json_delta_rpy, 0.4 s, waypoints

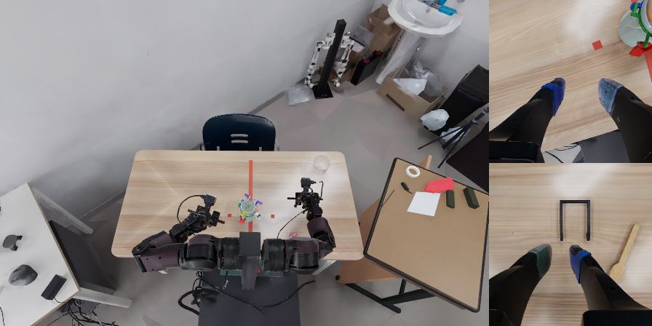R 370 -256 53, 41 1 -91, 0 -100 -1, 17. L 242 175 161, 49 -18 -85, -32 -95 2, 33. Camera -195 22 1337, 51 1 -86, 2 -100 0

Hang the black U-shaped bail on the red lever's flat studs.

{"right": {"position": {"x": 0.3, "y": 0.2, "z": 0.2}, "rotation": {"roll": 0.0, "pitch": 0.0, "yaw": 0.1}}, "left": {"position": {"x": 18.4, "y": 19.2, "z": 24.0}, "rotation": {"roll": 3.4, "pitch": 5.8, "yaw": 2.7}, "grip": 0.38}}
